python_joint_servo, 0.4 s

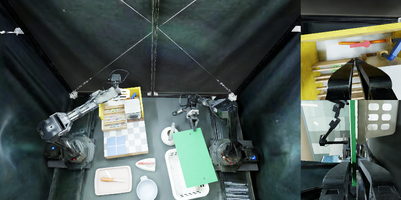R joints -60 34 18 40 119 -68, 126 -257 134, -100 6 -3, 3 2 -100, 7. L joints 41 0 7 21 70 -60, 307 211 218, 40 3 -92, 7 -100 0, 0. Camera -218 11 1244, 44 0 -90, 2 -100 0
right.servo_j([-1.052, 0.592, 0.306, 0.701, 2.083, -1.184])
right.gripper.move(0.007)
left.servo_j([0.707, -0.006, 0.123, 0.365, 1.226, -1.039])
left.gripper.move(0.000)

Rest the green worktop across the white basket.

right.servo_j([-1.048, 0.628, 0.312, 0.701, 2.072, -1.195])
right.gripper.move(0.000)
left.servo_j([0.708, -0.016, 0.121, 0.362, 1.224, -1.040])
